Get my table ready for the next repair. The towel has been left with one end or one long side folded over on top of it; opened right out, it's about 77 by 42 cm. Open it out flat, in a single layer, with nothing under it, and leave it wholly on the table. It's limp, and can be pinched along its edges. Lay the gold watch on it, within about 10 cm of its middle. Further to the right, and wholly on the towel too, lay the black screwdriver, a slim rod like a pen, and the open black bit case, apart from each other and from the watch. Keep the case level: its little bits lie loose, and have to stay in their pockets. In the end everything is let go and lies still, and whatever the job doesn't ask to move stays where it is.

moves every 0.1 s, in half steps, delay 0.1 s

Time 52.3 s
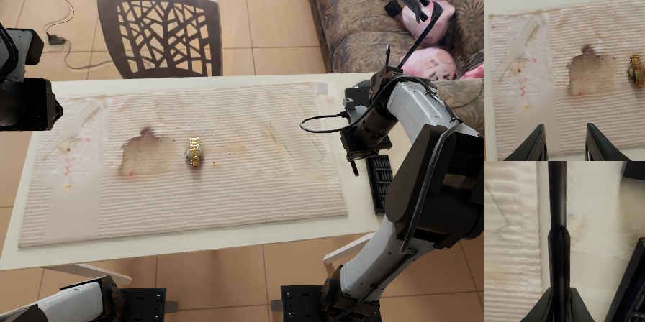C564 R575668335500600497599501515011 L429603320498586551600500503029

R438470493506508496490
R440470493506508496490
R440470493506510498490
R428470492506510498490
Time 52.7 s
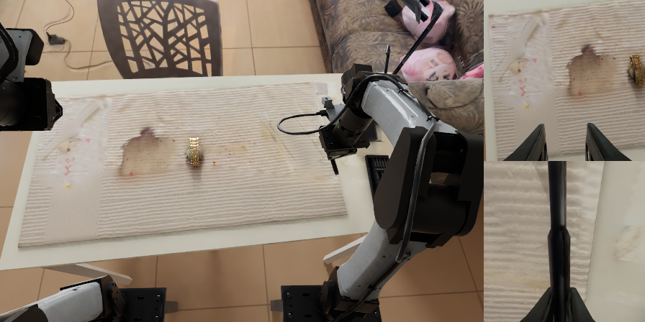C564 R563668335500600497599500515011 L429603320498586551600500503029

R442470491506508498490
R440472493506508498490
R440472493506510498490
R428472494506510498490
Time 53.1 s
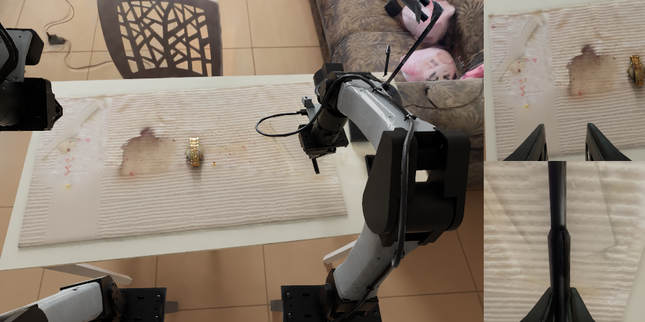C564 R551668335501600497599500515011 L429603320498586551600500503029

R442472497506508498490
R442472501506508498490
R440474507506510498490
R429476508504510498490
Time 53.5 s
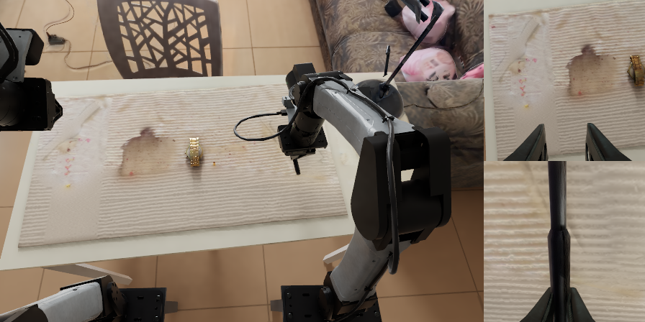C564 R539668335501600498599500514011 L429603320498586551600500503029

R444482501502508498490
R444484497500508498490
R442484497500510498490
R430482502500510498490
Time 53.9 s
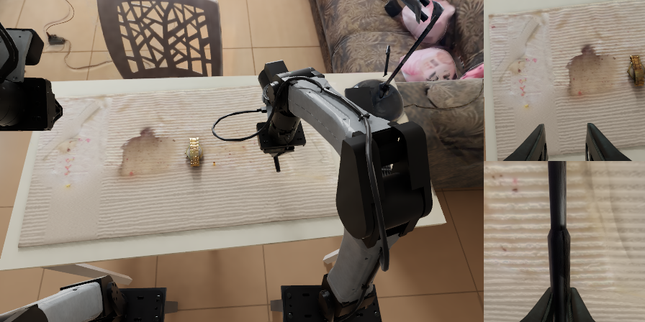C564 R527668336500600500599500514011 L429603320498586551600500503029

R444482499500508498490
R452498496498508496490
R462510494498508496490
R464516498498508496490
